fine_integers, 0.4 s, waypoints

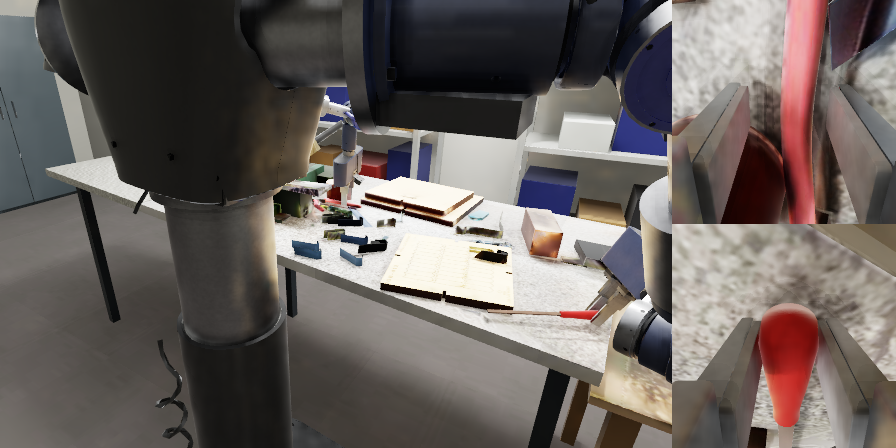R 445 -460 28, -15 38 -91, -89 -45 -4, 21. L 739 305 25, 13 11 -98, -98 -15 -15, 31. Camera -393 -412 503, 76 51 -39, 56 -83 1
44510,-46032,2782,-24322,14787,4918,2079,73870,30541,2490,-22570,19294,-435,3088

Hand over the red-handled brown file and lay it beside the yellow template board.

44510,-46032,2382,-24342,14789,4980,0,73870,30541,2090,-22512,19349,-420,2329
